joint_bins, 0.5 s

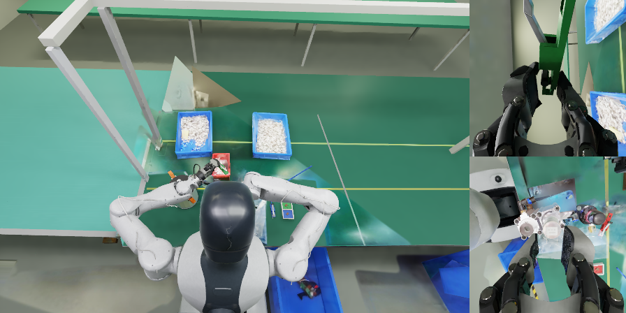R joints 18 -52 11 -122 14 7 80, 286 -16 382, 5 37 -93, 99 -17 -2, 30. L joints 6 -40 15 -99 110 27 -12, 545 68 335, 72 -70 2, 6 3 -100, 19. Camera -108 -20 1408, 55 -1 -84, 2 -100 2

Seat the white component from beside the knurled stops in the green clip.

136 129 118 127 130 127 121 65 128 128 128 128 128 128 128 13
